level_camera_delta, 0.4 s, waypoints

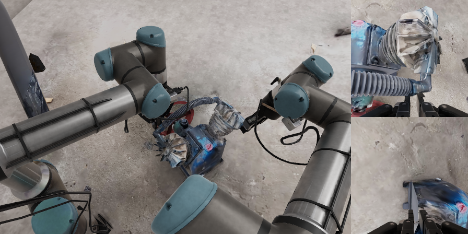R 236 781 472, -40 92 -2, -77 -35 -54, 13. L -61 768 479, 0 96 -29, -80 -17 -57, 14. Camera 1011, 0 83 55, 100 0 0

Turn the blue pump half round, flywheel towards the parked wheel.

R498500504500498500499 L500500492500499500499
